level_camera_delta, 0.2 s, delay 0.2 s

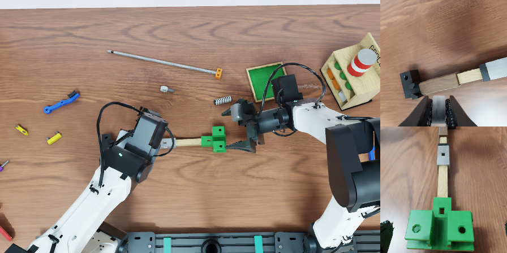R 72 826 278, -90 44 -6, -5 1 100, 93. L -174 792 242, -25 82 52, 88 41 -23, 9. Camera 905, -3 94 33, 100 4 0

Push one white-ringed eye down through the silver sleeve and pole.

R500500500500500500501 L573514523528473442491
